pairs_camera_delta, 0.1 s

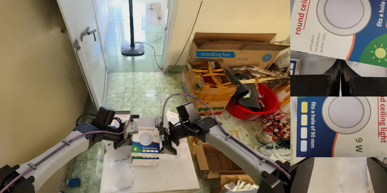R 72 211 701, -81 39 44, 3 -72 70, 86. L -66 217 714, 79 33 52, 15 72 -68, 0. Camera 835, 2 -66 -75

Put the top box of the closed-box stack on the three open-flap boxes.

R: position x=-20 y=-20 z=-12 rotation rx=+6.9 ry=-5.5 rz=+2.2 grip=+1 | L: position x=+8 y=-18 z=-10 rotation rx=+5.3 ry=+4.8 rz=-2.8
